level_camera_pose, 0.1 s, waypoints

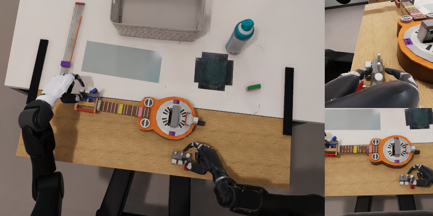R 78 1001 41, -86 50 10, 17 11 98, 22, tips -16 95 167, -16 142 177, -33 104 137, -39 104 115, -53 104 115. L -271 940 258, 71 70 -6, 10 -2 100, 19, tips 42 111 147, 41 159 145, 50 116 106, 63 116 91, 86 113 82. Camera 1038, 0 98 20, 100 0 0
R519750260414550510517511598022t500500500i500500500m500500500r500500500l500500500 L432735315571570494510498600019t500500500i500500500m500500500r500500500l500500500

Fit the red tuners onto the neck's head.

R518751260414549510518511598024 L432735315572569494510499599024
